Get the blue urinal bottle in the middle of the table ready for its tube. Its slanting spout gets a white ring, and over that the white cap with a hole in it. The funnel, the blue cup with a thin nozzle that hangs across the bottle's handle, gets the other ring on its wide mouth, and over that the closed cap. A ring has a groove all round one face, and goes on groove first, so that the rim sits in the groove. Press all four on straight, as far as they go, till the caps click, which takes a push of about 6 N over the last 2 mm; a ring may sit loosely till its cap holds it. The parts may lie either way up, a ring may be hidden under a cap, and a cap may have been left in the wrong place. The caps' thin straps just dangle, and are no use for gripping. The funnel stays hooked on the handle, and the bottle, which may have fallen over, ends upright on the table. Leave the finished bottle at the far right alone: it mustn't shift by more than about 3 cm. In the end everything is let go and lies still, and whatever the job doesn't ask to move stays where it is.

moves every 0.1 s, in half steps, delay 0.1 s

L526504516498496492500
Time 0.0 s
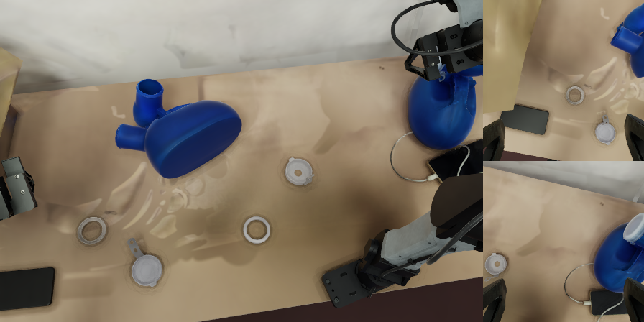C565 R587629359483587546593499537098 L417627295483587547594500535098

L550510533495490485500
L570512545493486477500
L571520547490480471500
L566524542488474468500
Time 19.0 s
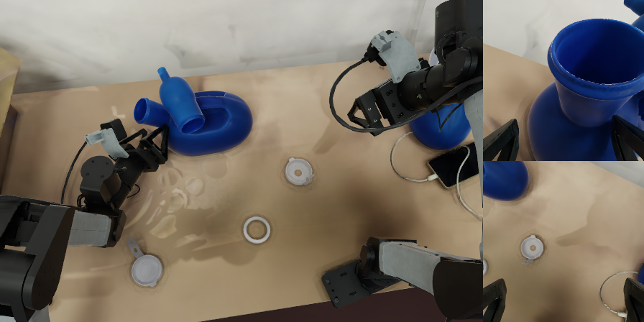C565 R561640341472588539581500558098 L457683353536513592575437479076

R450520476504492500500 L484426463528500497500
R434528466504486500500 L477446442519500497500
R455516478504492500500 L483466453513500498500
R456514484504494500500 L479468455506502504500
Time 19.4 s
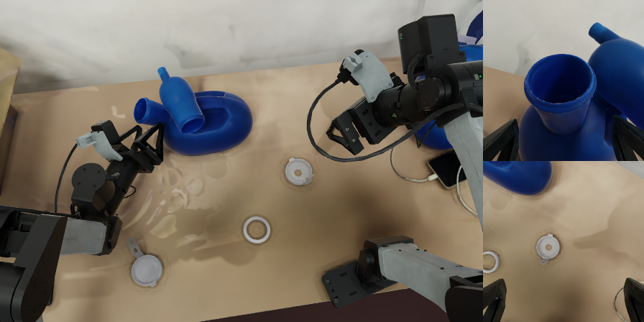C565 R551645335469588535575500566098 L455676348535505593575438475076

R450520485504492500500 L481466449502504508500
R433532474504486500500 L476466436497506513500
R453520483505492502500 L484476450498506510500
R453516488506494504495 L487488453490506516500
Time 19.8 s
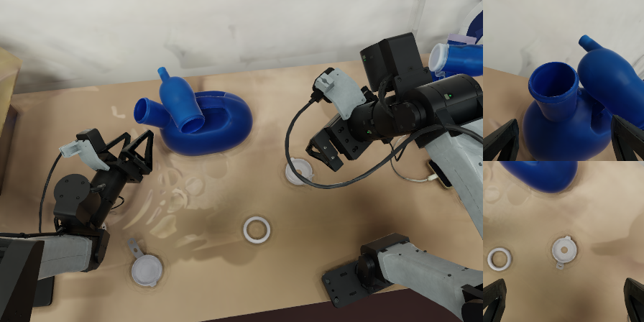C565 R542650330466589531568501573098 L451669341535505594576440475076

R447516489506494504495 L488500450481508521500
R431528479505486502500 L483498439474508524500
R449518488505492502500 L485500454480508519500
R450518494506494504500 L489514452477508521505
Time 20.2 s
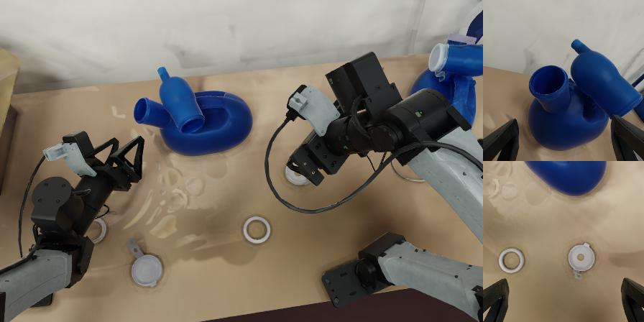C565 R533654326463589528561501579094 L449663334535512593580445477076

R441520494506492504500 L488532446469510523505
R426532486505486502500 L483524435465508524500
R444524492504492503500 L487514448474508520500
R445522497505492504500 L490518449474508520500
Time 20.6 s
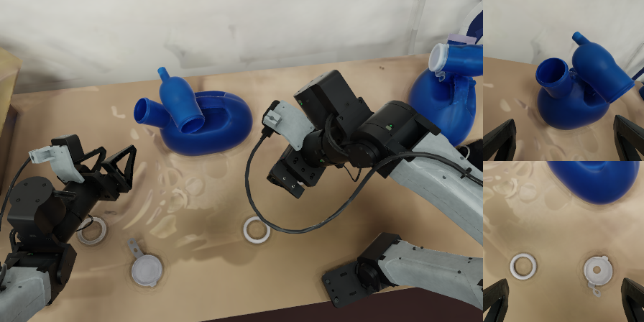C565 R523659322460588524553501585094 L446660327535525590585451481080

R438522498506490504500 L488520450471510522500
R421530491506484504500 L483506444470510524500
R439524495504490503500 L487494457480508517500
R438522498505490504500 L488498454478510518500
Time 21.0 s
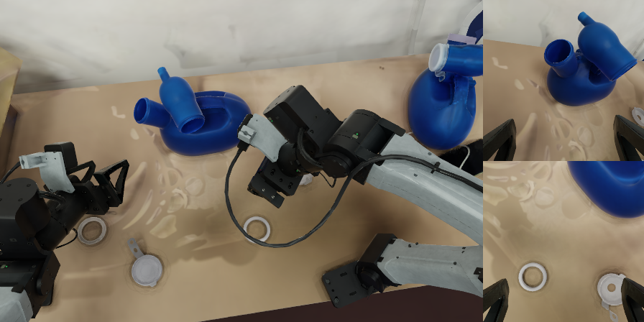C565 R514664319459589521546501589094 L443659320533539586589458485080

R433520496505488506500 L487510448472510519500
R418530488505482504500 L482502442469508523500
R438522493505488504500 L488496454478508518500
R436522497505490504495 L487498453478508518506
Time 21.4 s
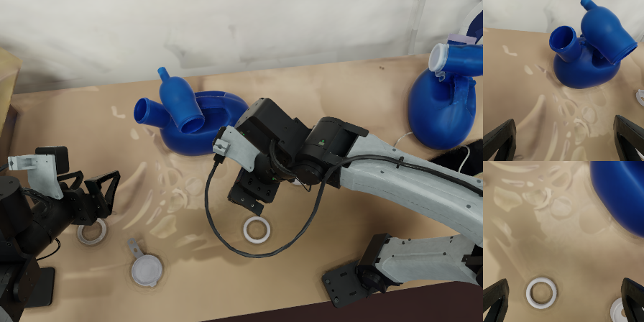C565 R504669316457589517537501593094 L441656313531551580593465486080

R428520496505488506495 L481506449472506521506
R414526490503484505500 L475498441472506523500
R431514497504488507500 L482494455480506519500
R424502501505488511500 L482496451479506520500
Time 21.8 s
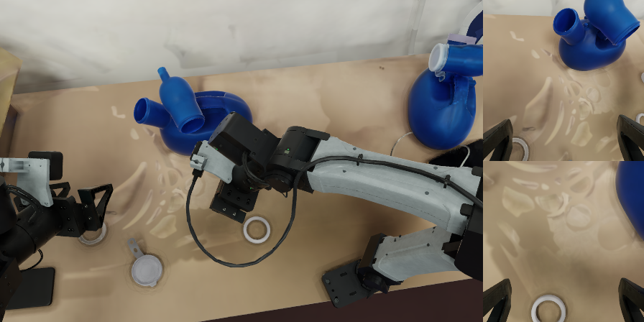C565 R495676314458590512530501595089 L438653306528562573595472488085

R417498500506484512500 L480500447475506522500
R400508493505480511500 L475492443472506523500
R423506494505484509500 L480492456480504519500
R422506493505482509500 L480494452479506520505
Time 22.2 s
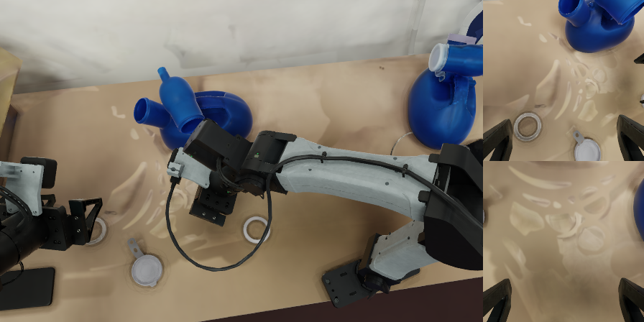C565 R485680313456589510523501597089 L436650299523571566597480488085

R418504493505480511500 L477498446474506520505
R400510488505478511500 L475490441472506523500
R422508488503482510500 L480494456478504518500
R422508488502482508500 L480502452476504519500
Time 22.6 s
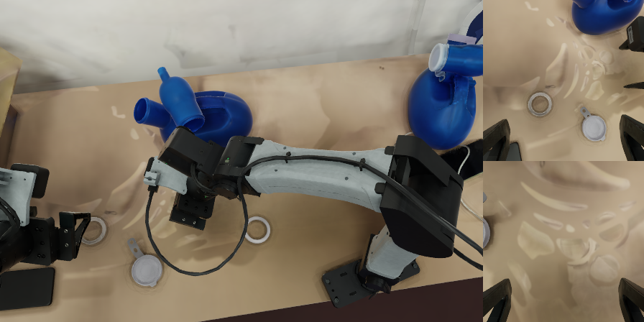C565 R474684311455589507515500599089 L433646292517579559599489487090

R419506490502480508500 L477502446472504521500
R402512487502478508500 L474492444472506523500
R426510486502482508500 L479494459478504518500
R428512483501482506500 L486508473480504510500
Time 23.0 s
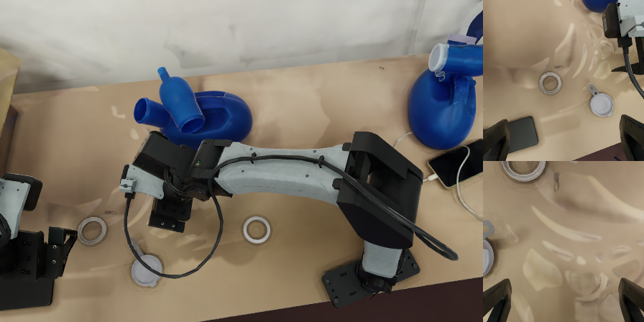C565 R463687310454589503508501600089 L430643284509586551599497486090

R422510484503480505500 L493518486485502505500
R403514482503478505500 L496514497490502503500
R430516482502482504500 L497508504
R438520480500482500495 L499506507
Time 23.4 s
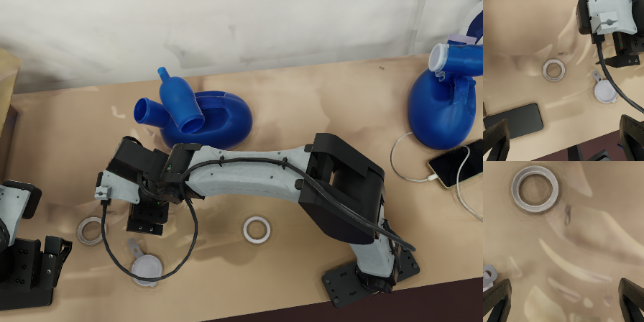C565 R451690308451587500500500600089 L429644281507589545599500485090

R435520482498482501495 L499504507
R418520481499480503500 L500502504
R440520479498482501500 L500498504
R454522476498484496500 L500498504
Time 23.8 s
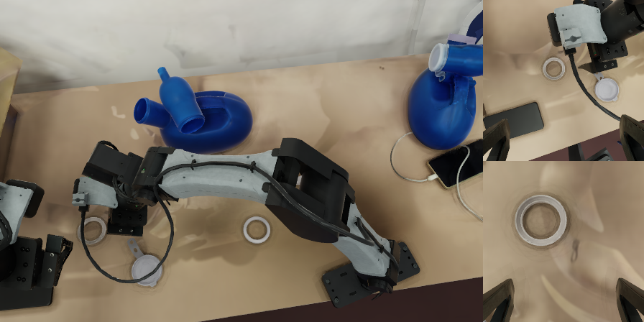C565 R440693307450587497493499600085 L429645281507590544599500485090

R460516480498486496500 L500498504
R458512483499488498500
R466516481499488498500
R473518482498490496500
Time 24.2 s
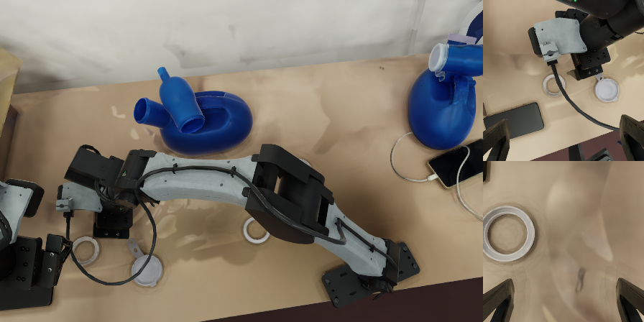C565 R433695305450587494488499599085 L429645282507590544599500485090

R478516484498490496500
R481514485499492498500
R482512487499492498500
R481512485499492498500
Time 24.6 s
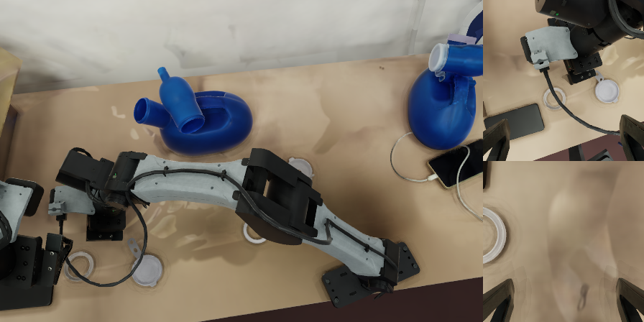C565 R430696304451587493485500599085 L429645282507589544599500485090

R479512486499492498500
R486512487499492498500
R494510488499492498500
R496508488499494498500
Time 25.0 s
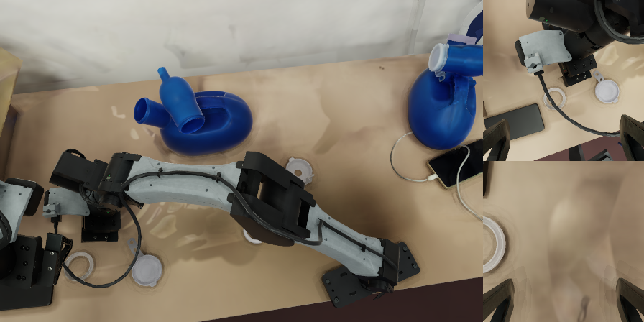C565 R427697304451587493484499599085 L429645282507589544599500485090

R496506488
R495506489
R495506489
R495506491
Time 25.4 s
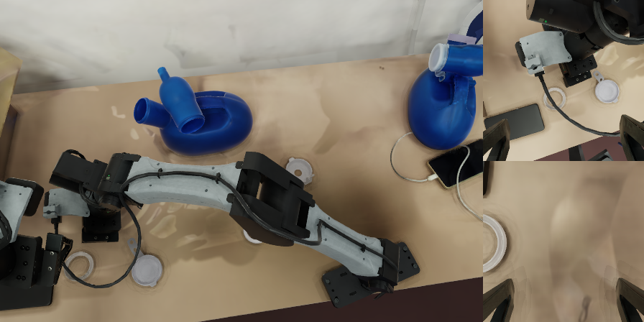C565 R427697303452587492483499599085 L429645282507589544599500485090

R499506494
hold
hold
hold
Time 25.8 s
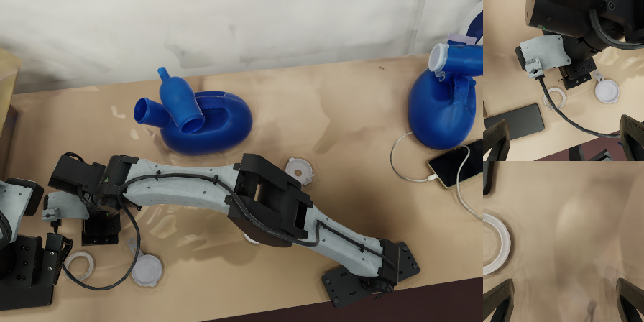C565 R427698302452587491481500598085 L429645282507589544599500485090

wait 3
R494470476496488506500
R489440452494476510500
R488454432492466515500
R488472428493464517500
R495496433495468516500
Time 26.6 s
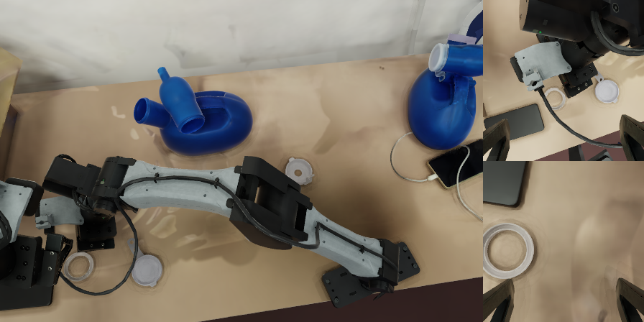C565 R425695296450585483471502596085 L429645282507589544599500485090

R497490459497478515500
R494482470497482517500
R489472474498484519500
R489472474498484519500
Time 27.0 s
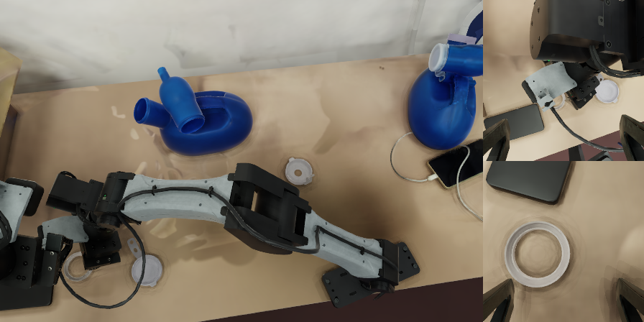C565 R426700289451584475460504591085 L429645282507589544599500485090

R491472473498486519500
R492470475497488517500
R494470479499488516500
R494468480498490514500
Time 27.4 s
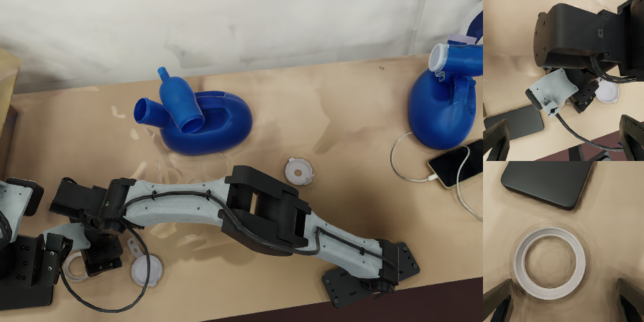C565 R425702285449581471454503589085 L429645282507589544599500485090

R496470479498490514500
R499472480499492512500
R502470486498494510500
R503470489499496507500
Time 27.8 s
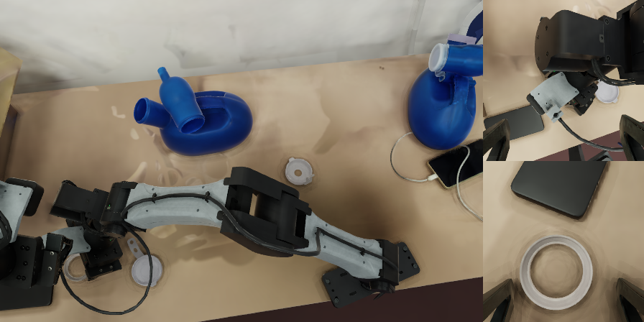C565 R424702283447579469450501587085 L429645282507589544599500485090

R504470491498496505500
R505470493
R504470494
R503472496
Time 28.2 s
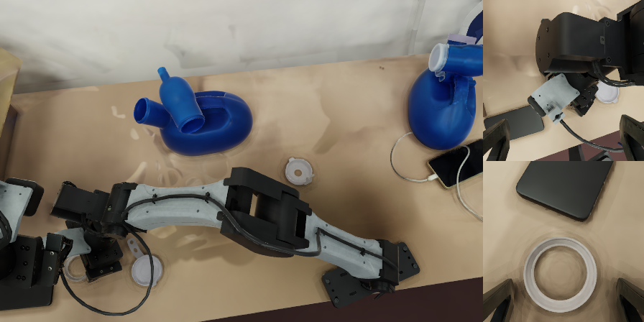C565 R424702283447579467449502586085 L429645282507589544599500485090

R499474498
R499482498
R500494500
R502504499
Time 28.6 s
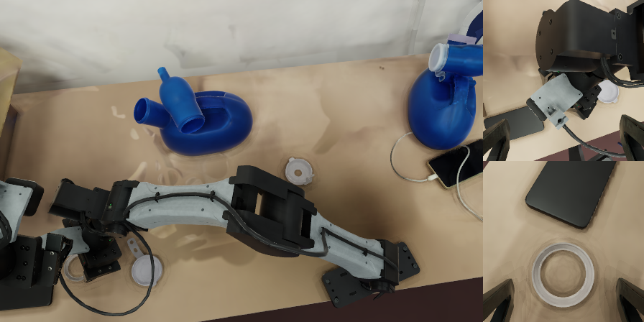C565 R424698282446577467449501586085 L429645282507589544599500485090

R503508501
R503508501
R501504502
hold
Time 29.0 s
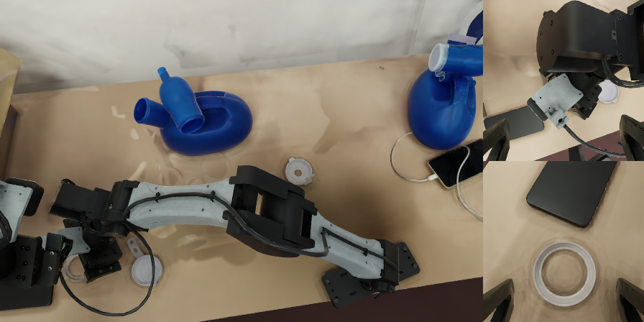C565 R424698282446577467448501586085 L429645282507589544599500485090

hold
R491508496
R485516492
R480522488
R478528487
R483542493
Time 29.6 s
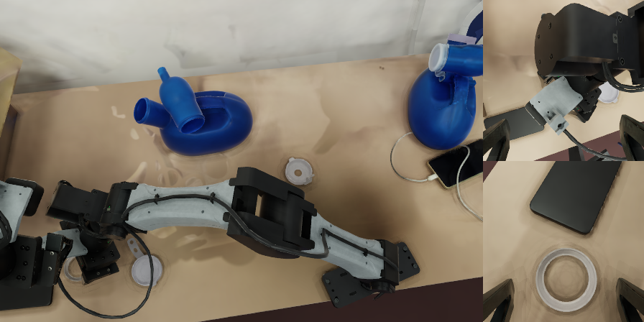C565 R423697280445576466447500585085 L429645282507589544599500485090

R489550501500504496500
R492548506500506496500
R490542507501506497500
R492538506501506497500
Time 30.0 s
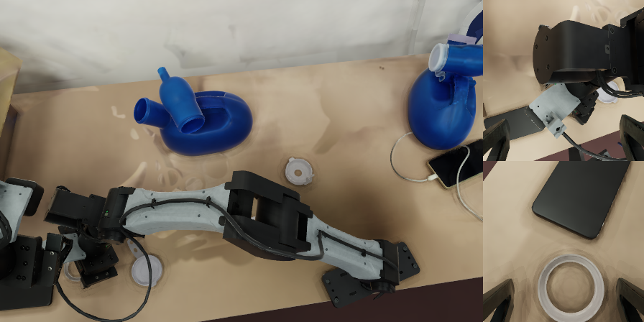C565 R422699279445576466447500585085 L429645282507589544599500485090

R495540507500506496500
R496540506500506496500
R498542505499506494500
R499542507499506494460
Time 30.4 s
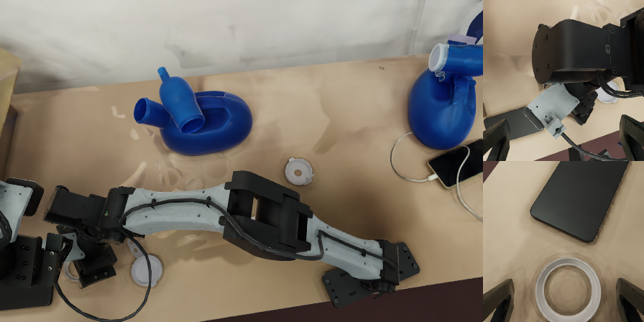C565 R421698279444576466447499585085 L429645282507589544599500485090

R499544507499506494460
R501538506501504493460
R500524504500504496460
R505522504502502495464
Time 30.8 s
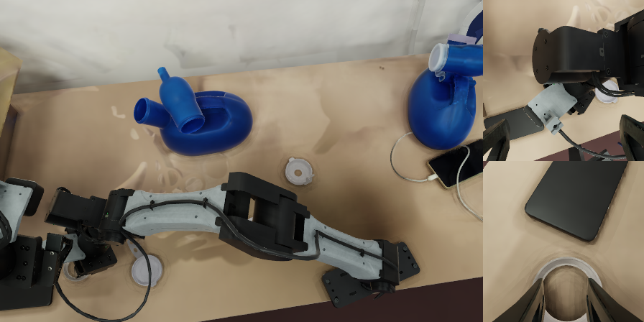C565 R421701279444576466448500585025 L429645282507589544599500485090

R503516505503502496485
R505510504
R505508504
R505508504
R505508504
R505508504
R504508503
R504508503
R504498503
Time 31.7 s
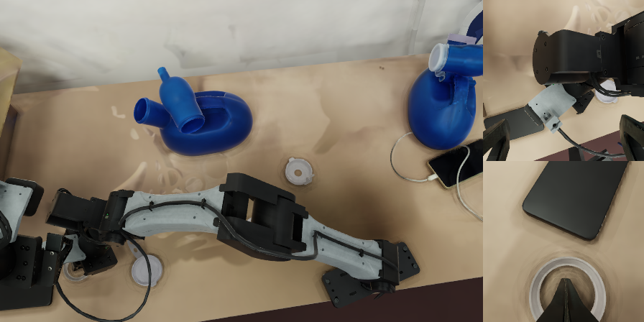C565 R421702279444576466448500585000 L429645282507589544599500485090

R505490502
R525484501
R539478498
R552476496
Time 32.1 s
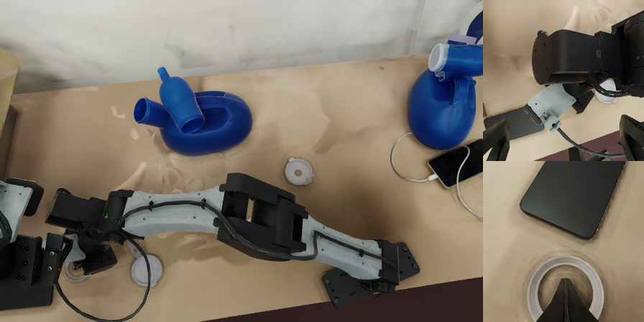C565 R421702280444576467449499586000 L429645282507589544599500485090

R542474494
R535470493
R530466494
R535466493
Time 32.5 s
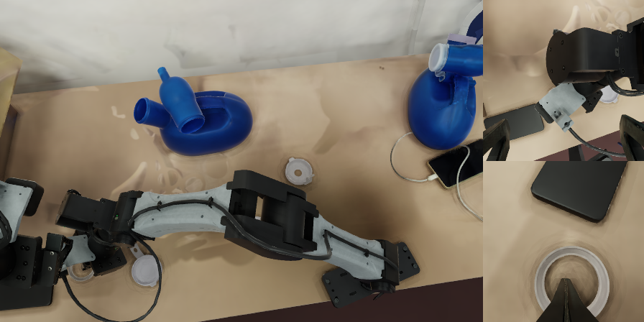C565 R426702280445577468449499586000 L429645282507589544599500485090

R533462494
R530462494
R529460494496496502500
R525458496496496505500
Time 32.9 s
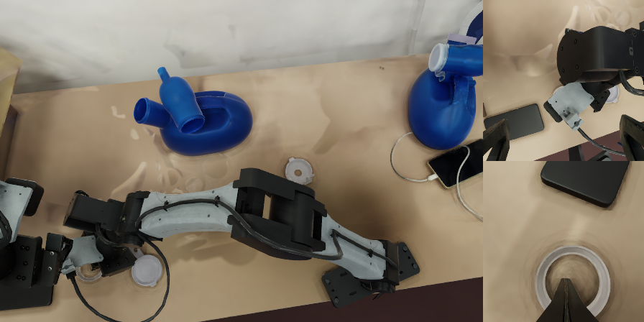C565 R430702279447579469450500586000 L429645282507589544599500485090

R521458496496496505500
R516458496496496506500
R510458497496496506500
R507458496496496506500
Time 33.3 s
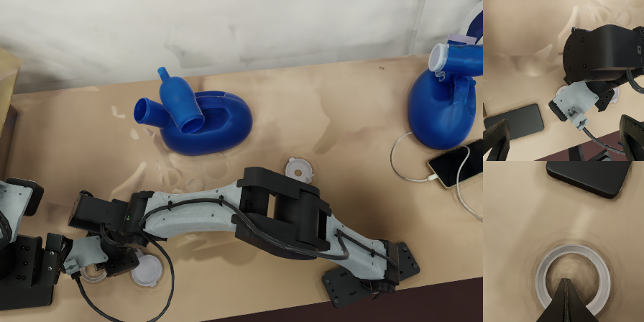C565 R432702279448579469450501587000 L429645282507589544599500485090

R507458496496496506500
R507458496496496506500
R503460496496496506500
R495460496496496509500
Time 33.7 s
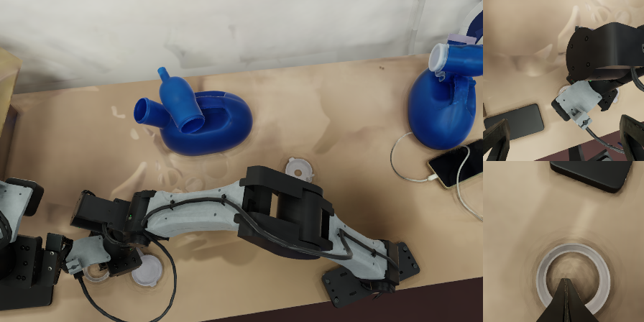C565 R434702280449580469450502586000 L429645282507589544599500485090

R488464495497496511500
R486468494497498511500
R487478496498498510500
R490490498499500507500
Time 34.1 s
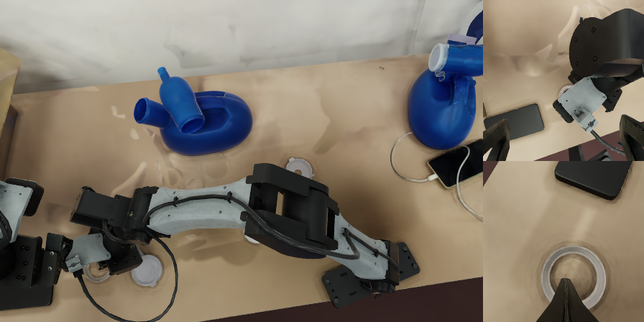C565 R435698279448579467449502586000 L429645282507589544599500485090

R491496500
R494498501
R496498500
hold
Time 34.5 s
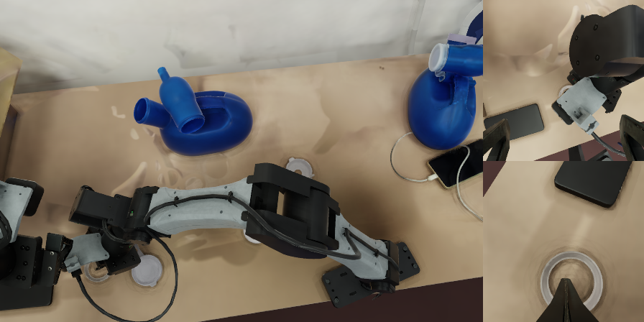C565 R434697279446577467448501586000 L429645282507589544599500485090

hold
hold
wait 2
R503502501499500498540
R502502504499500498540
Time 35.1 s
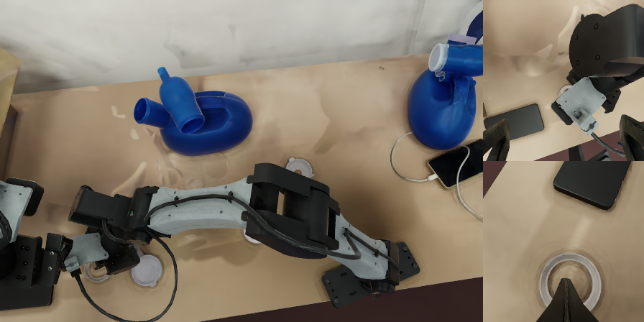C565 R433697279446577467448500586007 L429645282507589544599500485090

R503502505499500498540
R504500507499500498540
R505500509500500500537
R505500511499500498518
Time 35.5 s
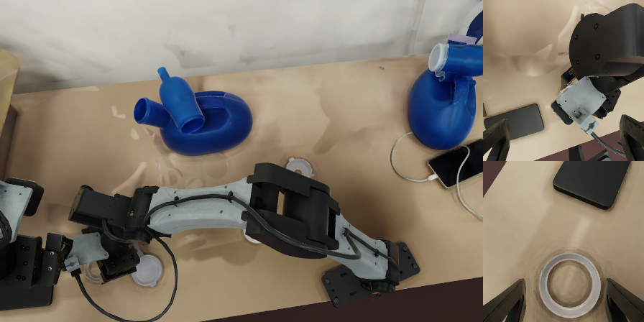C565 R433697279445577467448500586073 L429645282507589544599500485090

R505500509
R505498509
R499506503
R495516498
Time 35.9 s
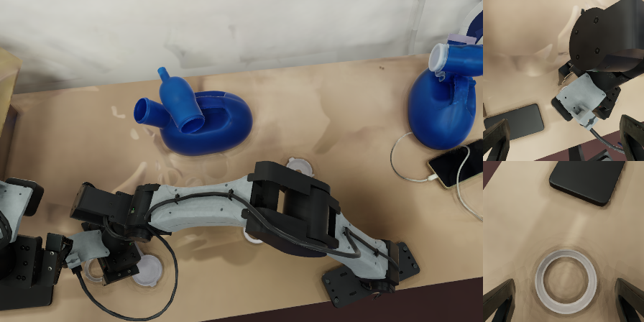C565 R433697280445577467449501586083 L429645282507589544599500485090

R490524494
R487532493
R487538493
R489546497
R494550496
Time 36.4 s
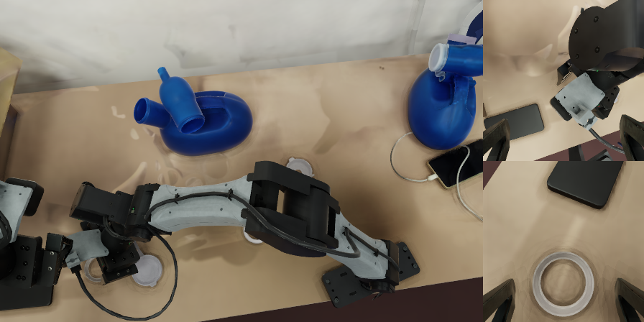C565 R433697281444576467449500586083 L429645282507589544599500485090

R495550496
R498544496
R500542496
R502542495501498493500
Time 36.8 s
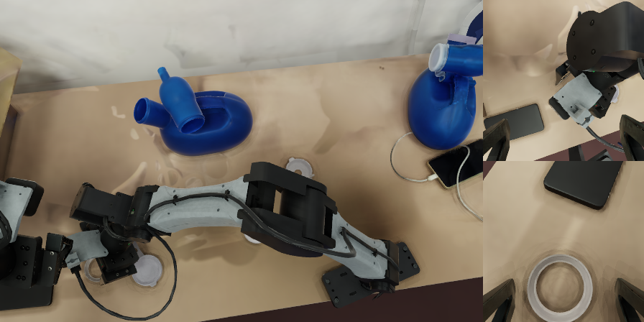C565 R432698281443576467449499586083 L429645282507589544599500485090

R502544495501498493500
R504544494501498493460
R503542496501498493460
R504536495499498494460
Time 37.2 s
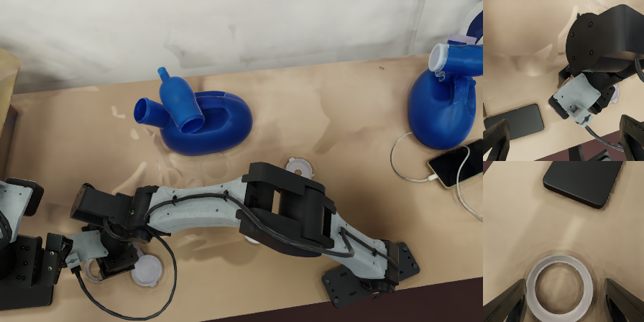C565 R431700281444576467449499586054 L429645282507589544599500485090

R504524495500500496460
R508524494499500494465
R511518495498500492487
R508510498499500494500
